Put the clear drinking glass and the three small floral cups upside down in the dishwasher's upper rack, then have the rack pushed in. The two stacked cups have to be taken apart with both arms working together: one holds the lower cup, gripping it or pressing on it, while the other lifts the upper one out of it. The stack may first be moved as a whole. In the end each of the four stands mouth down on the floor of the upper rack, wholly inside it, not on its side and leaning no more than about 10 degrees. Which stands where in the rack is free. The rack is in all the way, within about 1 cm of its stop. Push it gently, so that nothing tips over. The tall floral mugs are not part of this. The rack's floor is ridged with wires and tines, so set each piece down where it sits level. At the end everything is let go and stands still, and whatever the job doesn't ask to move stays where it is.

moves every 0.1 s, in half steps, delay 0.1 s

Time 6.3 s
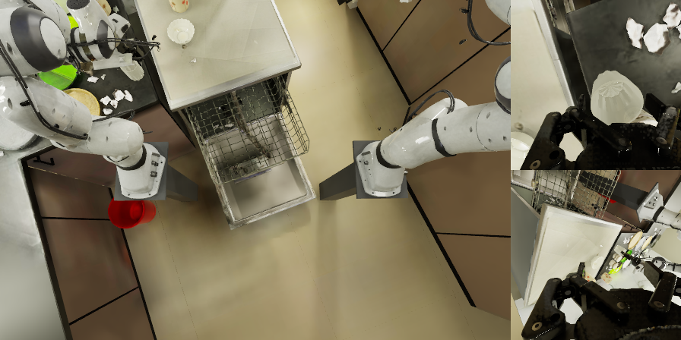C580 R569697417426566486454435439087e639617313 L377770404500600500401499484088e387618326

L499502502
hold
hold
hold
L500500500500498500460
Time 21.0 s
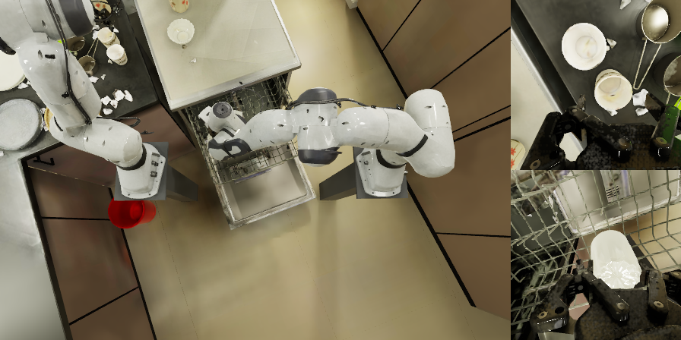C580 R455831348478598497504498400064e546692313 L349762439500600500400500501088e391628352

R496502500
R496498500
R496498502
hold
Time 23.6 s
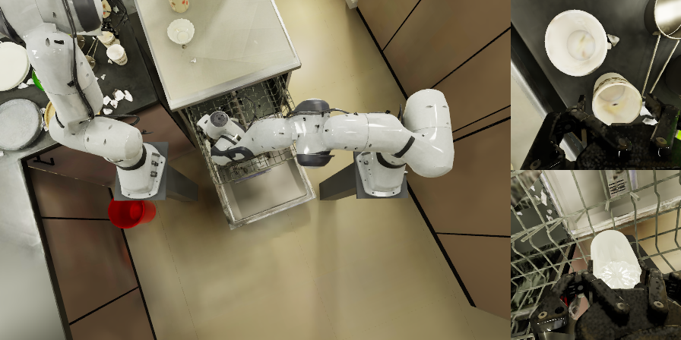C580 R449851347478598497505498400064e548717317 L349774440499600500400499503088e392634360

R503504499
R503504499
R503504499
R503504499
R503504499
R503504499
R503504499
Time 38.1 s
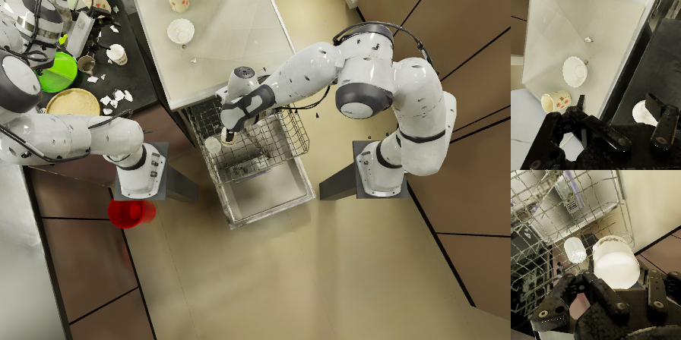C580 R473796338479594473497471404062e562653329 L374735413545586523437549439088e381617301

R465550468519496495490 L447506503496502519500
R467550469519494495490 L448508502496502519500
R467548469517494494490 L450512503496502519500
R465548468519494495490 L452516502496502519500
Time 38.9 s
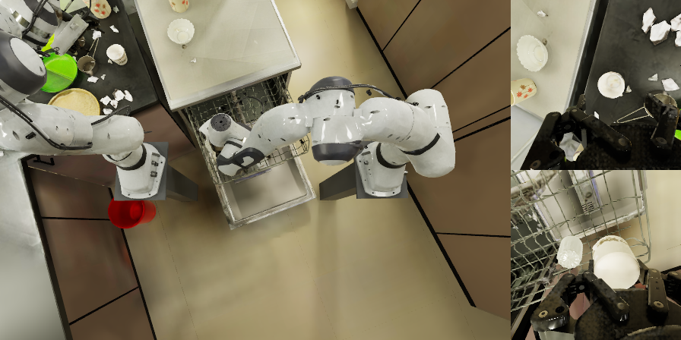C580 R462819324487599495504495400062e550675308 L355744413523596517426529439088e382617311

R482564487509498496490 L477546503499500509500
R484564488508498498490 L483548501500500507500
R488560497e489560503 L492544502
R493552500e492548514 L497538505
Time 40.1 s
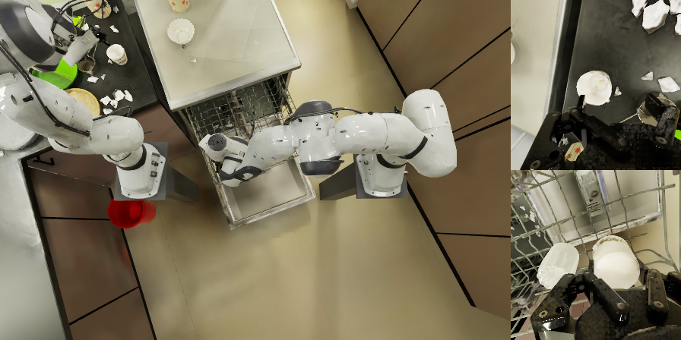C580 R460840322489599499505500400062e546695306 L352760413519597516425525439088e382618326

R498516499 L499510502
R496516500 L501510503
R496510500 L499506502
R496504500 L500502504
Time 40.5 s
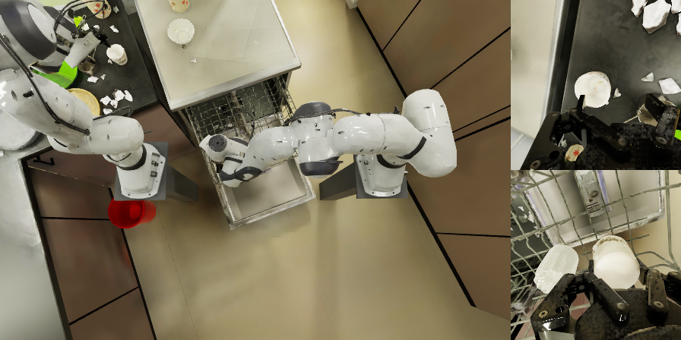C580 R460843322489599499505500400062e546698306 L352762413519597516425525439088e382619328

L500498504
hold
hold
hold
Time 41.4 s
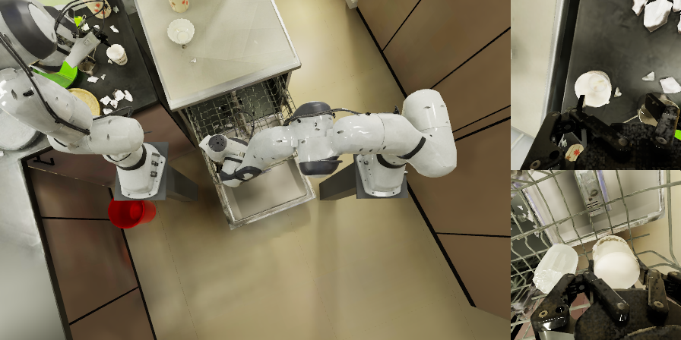C580 R459845322489599499505500400062e546702307 L352763414520597517425526439081e382620331

R496554502 L505532512498500499460
R497542501 L506530513500500500460
R497524498 L504522509500500500463
R497512498 L504518505500500500472
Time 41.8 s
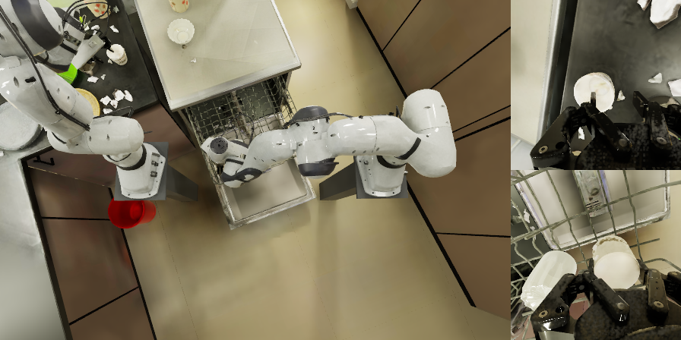C580 R459853322488599499505500400062e547709308 L353768416520597516425525439045e383621337

R498506499 L502518504500500500481
R500504500 L502518504500500500490
R500504500 L502516504
R500504500 L502512504
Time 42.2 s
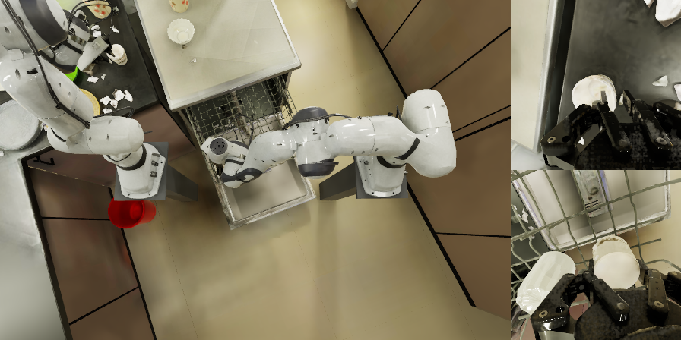C580 R459854322488599499505500400062e547710308 L354772416520597516425525439030e383623341

R502506501 L501514503
R502506501 L501514503
R502506501 L501510503
R503506502
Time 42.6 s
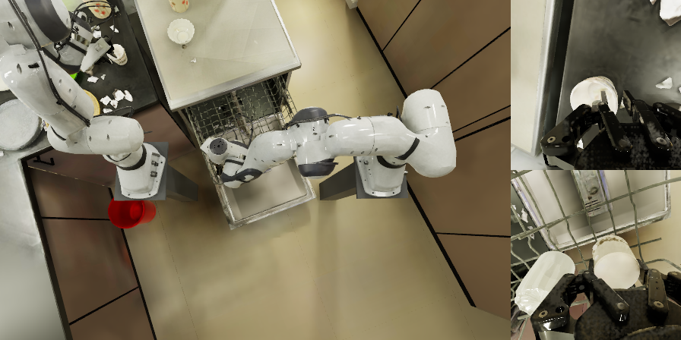C580 R458854322488599499505500400062e547711308 L355774417520597516425525439030e383624343

R503506502
R503506502
R503506502
R503506502
R503506502
R503506502
R503506502
R505506503500502500525 L500498500500500500470
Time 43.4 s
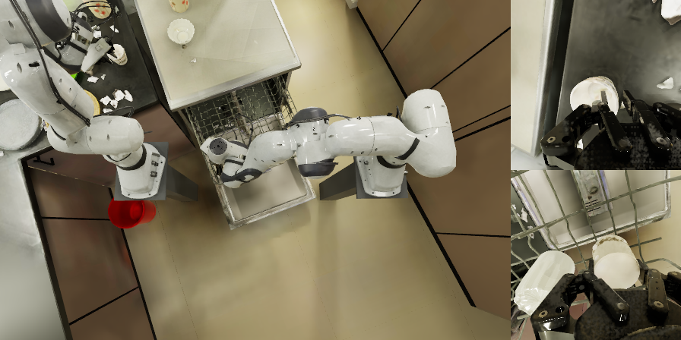C580 R458854322488599499505499400062e547711308 L355774417520597516425525439030e383624343

R505506503500502500525 L500498500500500500470
R506506501500500500525 L500498500500500500473
R503502499500500500520 L500500500500500500481
R499496497500500500511 L501500498500500500490
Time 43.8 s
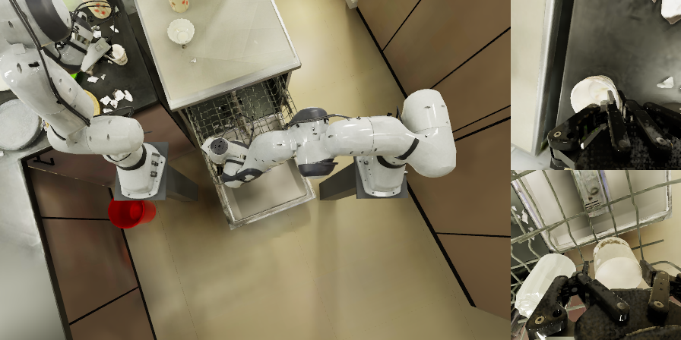C580 R459855322488599499505500400086e547711308 L354774417520597516425525439009e383624342

L501500498500500500491
R503454499 L501456498500500500491
R502408501 L500412500
R505376503 L501380498
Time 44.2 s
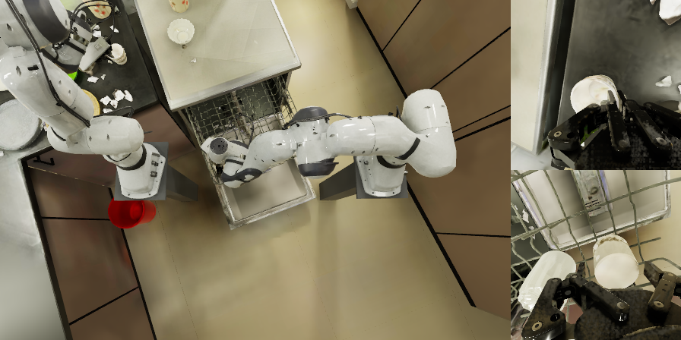C580 R458842322488599499505499400087e547700308 L355762417519597517425526440009e383621332

R514386508497500498500 L500390493
R528404523490504501500e512392542 L505402496498500499491
R534406534482506503500 L513398501499500497491
R541406548476504505500 L533402499503498490491
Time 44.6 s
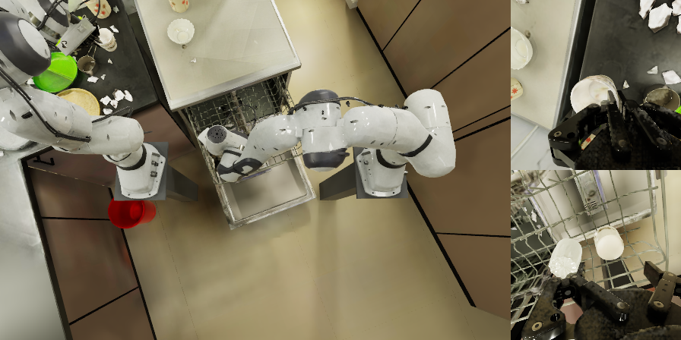C580 R463821328487599491501491400087e550677316 L357740417522596517425527439009e382617312

R546412553474506505500 L552410498504496486491
R542432539476506505500 L555446498504496486491
R535444532481504505500 L546470501502498489491
R527450525482504503500 L541486501503498490491
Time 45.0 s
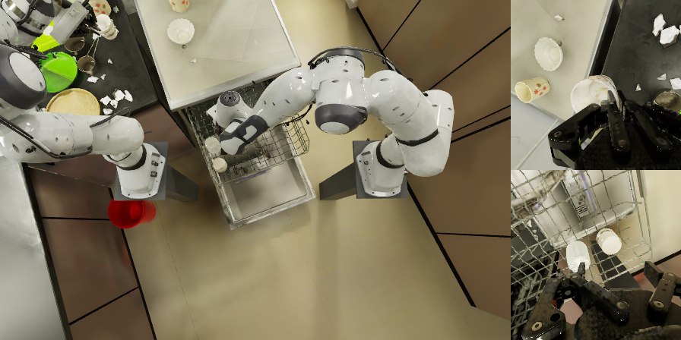C580 R471807337483595476497475403087e557662331 L367730416529594519429535438009e382617300

R517468515489502503500 L528486503504498493491
R518464520489502503500 L530488501504498493491
R522458522486504501500 L532492500503496490491
R531442534482504503500 L545492503504498489491
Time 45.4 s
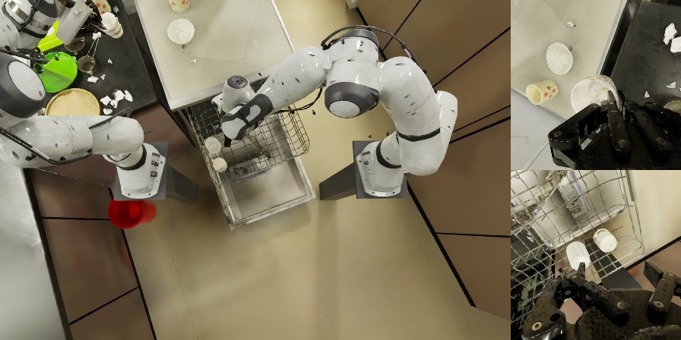C580 R474800341481593469495467406087e562656337 L372728416534592521432539438009e382617298

R521458527487502502500 L528492503504498493491
R520466517489502503500 L527496502502498492491
R520462517486504504500 L536496502503498490491
R530442536481504505500 L546496501504498489491
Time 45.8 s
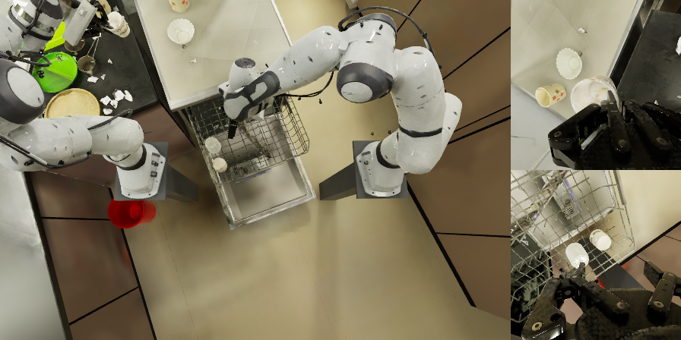C580 R479791346478589460493458409087e569650343 L379728416539589523436544437009e382618296

R523458528487502502500 L527496502504498493491
R516466521489502503500 L526498504504498493491
R515462518487504506500 L536496505503498490491
R528442540483506509500 L546498501504496489491
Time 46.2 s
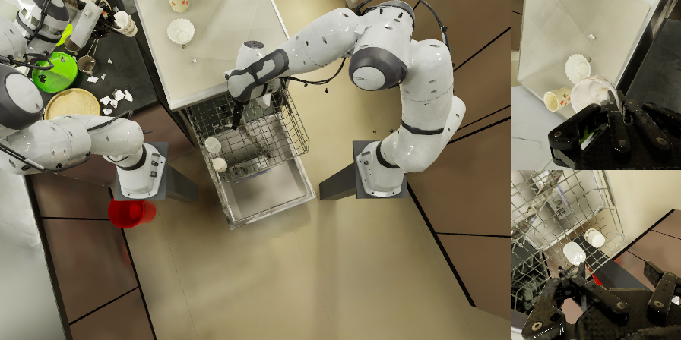C580 R484780354474583451492447415087e577645348 L387728416544586526440549437009e381618294

R521460531488504505500 L527498502504498493491
R514468520489502507500 L527496502504498493491
R509464524488504512500 L536496502503498490491
R522446550484506516500 L546498501504498489491
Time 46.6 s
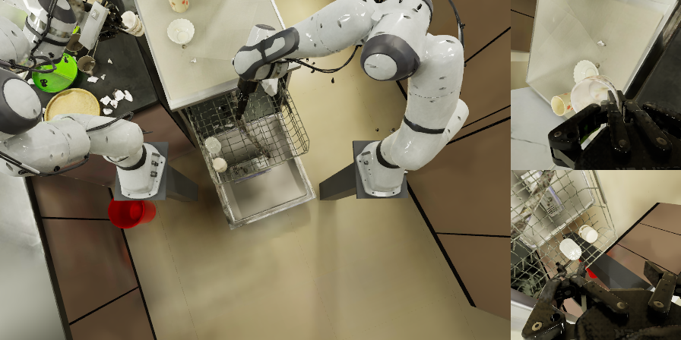C580 R487774359468577445493440420087e583642351 L393728416548583527443553437009e380618293

R520462533489504510500e537490524 L528498503504498493491
R507470523490504513500e531496523 L528496503505498491491
R505466531489506519500 L540496503504496489491
R513456549485506521500 L546498501504496489491
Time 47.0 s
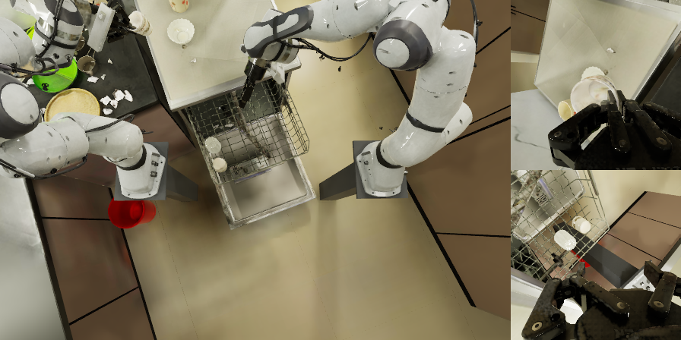C580 R490765367458568440496433426087e590640356 L400728415553580530448558437009e379619293

R513454552486506524500 L546500504506496490491
R501456545488508528500 L554496504506496485491
R498472531492506521500 L541498501504498489491
R503474539491506523500 L541498501504498489491
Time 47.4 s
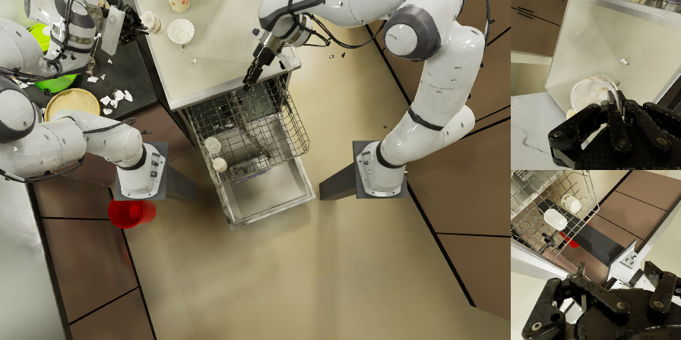C580 R492756378443553437506427432087e598641362 L410728415558574533455564438009e376619293

R494468545490508529500 L551494504506496485491
R497464556490510536500 L568498503507496483491
R500470556490510536500 L566500502507494483491
R490474548493510535500 L562498504506494482491
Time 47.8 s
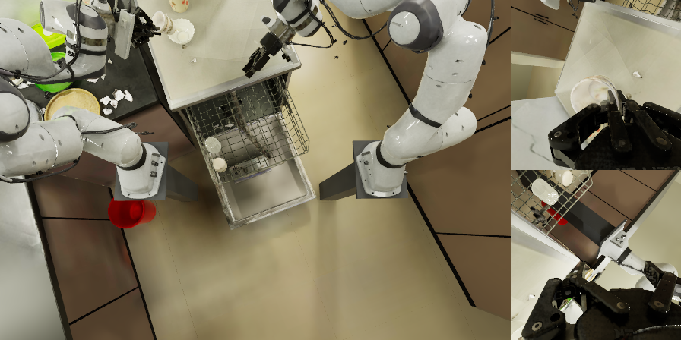C580 R492750388429535439518425436087e602644368 L422728415565566537463570439009e375619295

R488474548495510536500 L561500503507496483491e506494525
R489474549493510535500 L562500504506496485491e513494529
R491476550493510535500 L564498505505494484491
R488480548496510535500 L566498506505494484491
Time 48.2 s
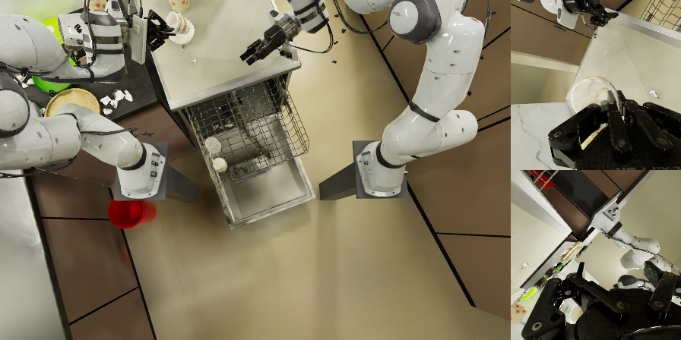C580 R490745398418512444533429437087e607652376 L435728415571557542474576440009e376618300

R488478548496510535500 L564500505507494483491
R490478548495510536500 L564500505507496483491
R491478550495510536500 L562500504506496485491
R489480549495512536500 L564498505506496485491
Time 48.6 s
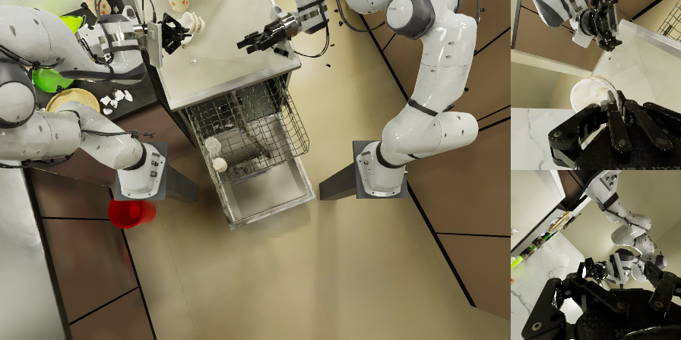C580 R488740408414487451546438437087e610663383 L448728415576547546485581443009e379617306

R488478548495510536500 L565498504506494485491
R494488526498506520500 L536500505503496490491
R496492526497504517500 L531500507503496490491
R495482527498506520500 L535494507504496489491
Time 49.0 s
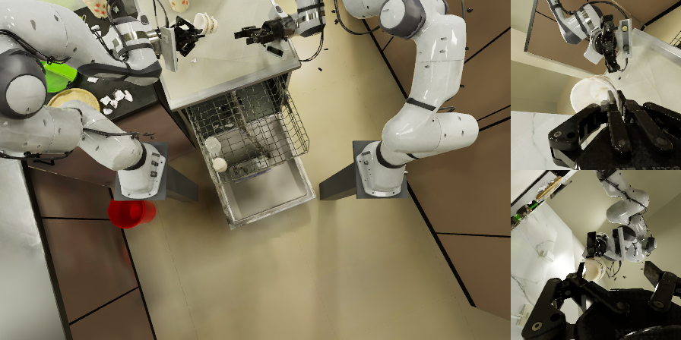C580 R486736416416468457554447435087e611676389 L459728415578538549495583445009e384617311

R494486534496506523500 L543500502505498491491
R498500520497504512500 L526502504
R496492514499502509500 L517496507503498495491
R495488516501502510500 L519496504502498492491
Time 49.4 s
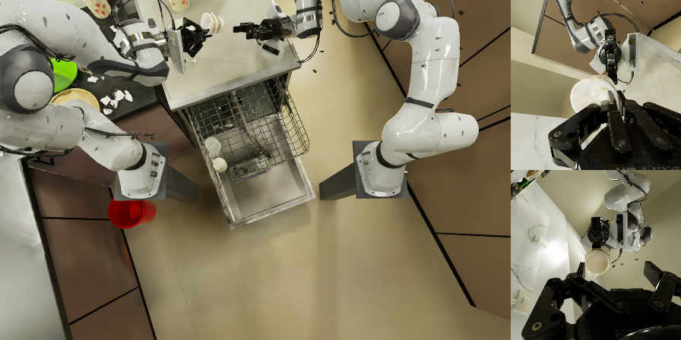C580 R485735420418459460557451434087e611682390 L464728415579535550498584446009e386616313

R497492517498502511500 L522500502501498494491
R499500513497504510500 L520500502502498497491
R498496511499504509500 L518496506
R497492512499502509500 L516498505502498497491
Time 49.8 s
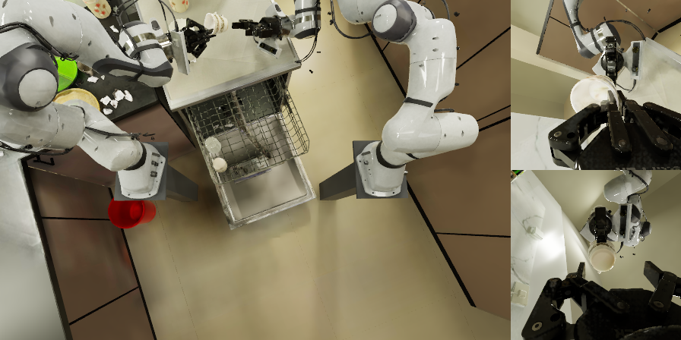C580 R485734422420453462559454433087e611686391 L468728414580532551501585447009e388616315

R498494515499502509500 L516500505503498495491
R498498511499502506500 L514498504
R498500503 L508500502
L504496505
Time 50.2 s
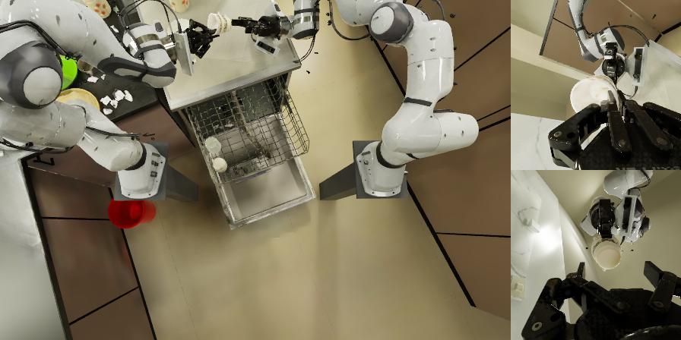C580 R485733424422449463560457433087e610689391 L470729414580530552503585447009e389617316

L502496504
L502498504
L502498504
L502498504
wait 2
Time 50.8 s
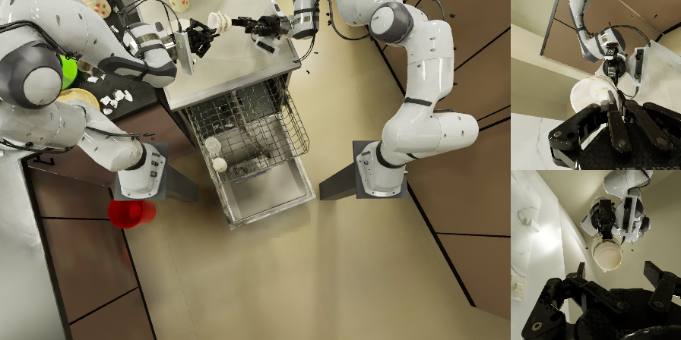C580 R485733424422449463560457433087e609688391 L470728415580529552503585448009e389617316

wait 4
R472478493500498500500
R444458485500496500500
R442462484
R470482492
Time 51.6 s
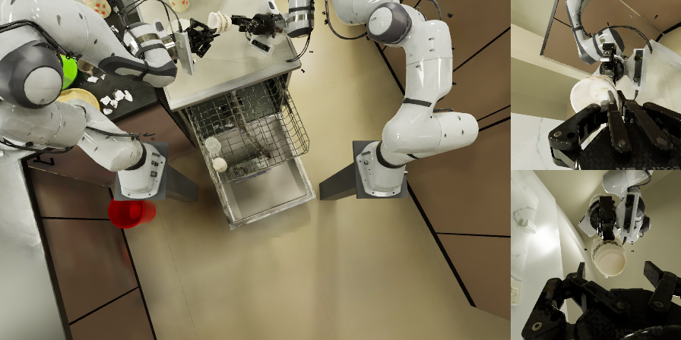C580 R475727421423450461561457434087e607687390 L470728415580529552503585448009e390617316

R497494501
R498492499
R486488492
R486492492
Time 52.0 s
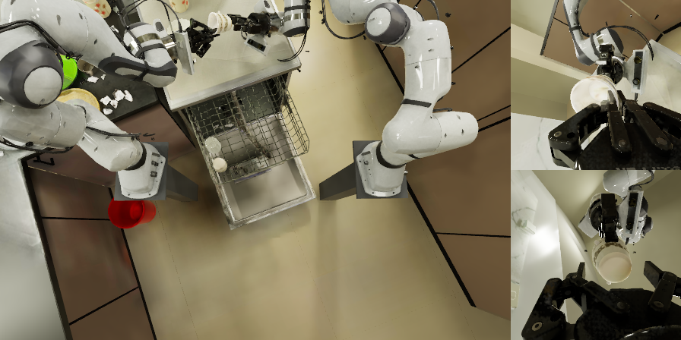C580 R474726421423449462561457434087e605687389 L470728415580529552503585448009e390617316

R489492496
R494494499
R497496498
hold
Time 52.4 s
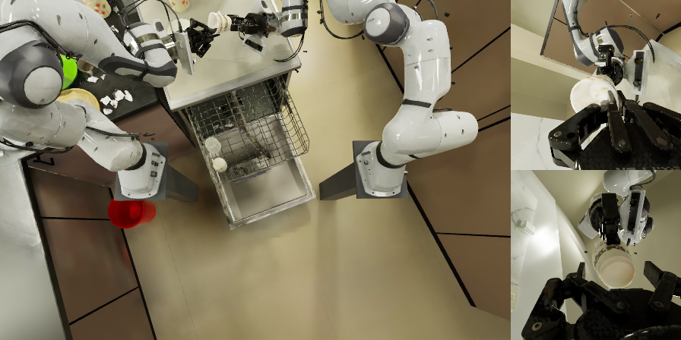C580 R472725420423450462561457434087e604686389 L470728415580529552503585448009e390617316

hold
hold
R500498500499502502460
R500498500500502500460
R500498500498500499460
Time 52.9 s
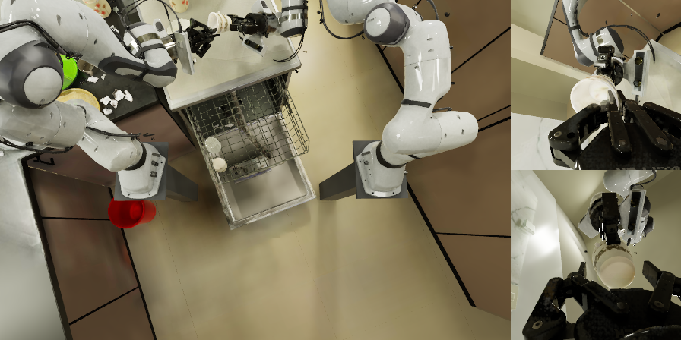C580 R472725420423449462561457433076e604686389 L470728415580529552503585448009e390617316

R500498500500500500460
R500500500500500500460
R501502498500500500460
R500500500500500500460
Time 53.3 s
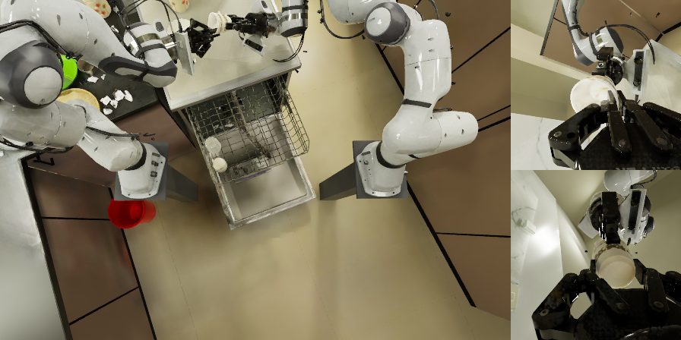C580 R472724420422449462561456433058e604686389 L470728415580529552503585448009e390617317

R500500500500500500460
L500498500500500500514
L498498499500500500511
L498498499500500500511
